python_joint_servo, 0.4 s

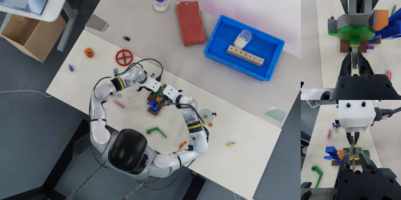R joints -62 -50 46 3 39 36 53, 319 -22 130, 11 75 -65, 99 -15 0, 22. L joints -82 42 -79 27 -34 18 -64, 327 42 79, -5 -48 -88, -99 13 -2, 12. Camera 49 -72 1468, 16 7 -98, 40 -91 0
right.servo_j([-1.086, -0.864, 0.802, 0.061, 0.688, 0.622, 0.921])
right.gripper.move(0.022)
left.servo_j([-1.426, 0.735, -1.377, 0.463, -0.596, 0.316, -1.113])
left.gripper.move(0.012)

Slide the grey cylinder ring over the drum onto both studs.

right.servo_j([-1.076, -0.864, 0.801, 0.075, 0.685, 0.585, 0.930])
right.gripper.move(0.035)
left.servo_j([-1.426, 0.737, -1.377, 0.463, -0.596, 0.318, -1.114])
left.gripper.move(0.000)
